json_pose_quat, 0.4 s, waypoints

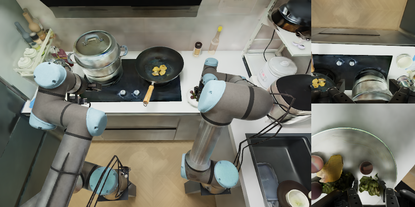R 500 -292 25, -29 5 -96, -78 -58 21, 44. L 370 338 412, 46 1 -89, 1 100 2, 88. Camera -97 48 1067, 50 -2 -87, -5 -100 0
{"right": {"position": [0.500, -0.292, 0.025], "rotation": [0.045, 0.879, -0.453, -0.142], "gripper": 0.044}, "left": {"position": [0.370, 0.338, 0.412], "rotation": [0.235, 0.005, 0.972, 0.008], "gripper": 0.088}}

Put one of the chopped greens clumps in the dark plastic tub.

{"right": {"rotation": [0.043, 0.878, -0.455, -0.140], "gripper": 0.037}}
